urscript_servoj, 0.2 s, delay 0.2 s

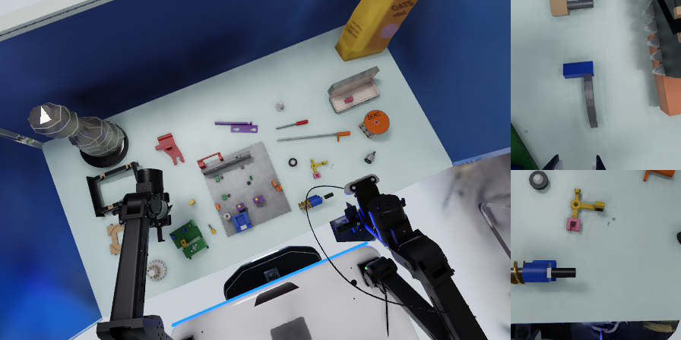R joints 9 55 60 -67 4 8, 221 -282 194, 47 -1 -88, -1 -100 0, 33. L joints -15 121 103 -72 -9 -92, 401 214 70, 2 16 -99, 97 -25 -2, 20. Camera 284 -35 968, 14 -6 -99, -37 -93 0
servoj([0.1493, 0.9584, 1.0495, -1.1749, 0.0623, 0.1309]) # right
rq_move(159) # right
servoj([-0.2607, 2.1175, 1.8052, -1.2567, -0.1653, -1.6070]) # left
rq_move(197) # left

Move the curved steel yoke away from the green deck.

servoj([-0.2238, 2.1891, 1.9121, -1.3324, -0.1149, -1.6543]) # left
